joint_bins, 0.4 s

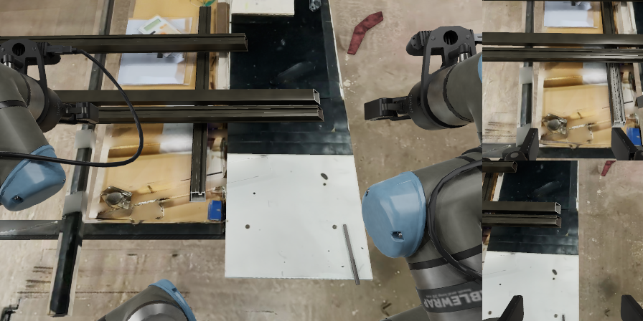R joints -72 -54 -112 -78 84 14, 374 -303 479, 48 1 -88, 3 -100 0, 88. L joints -56 -58 -116 -75 76 30, 402 278 426, 44 -2 -90, 1 -100 3, 69. Camera -27 -31 1052, 48 0 -88, -1 -100 0

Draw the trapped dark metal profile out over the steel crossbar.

128 128 128 128 128 128 255 73 79 126 159 157 82 202
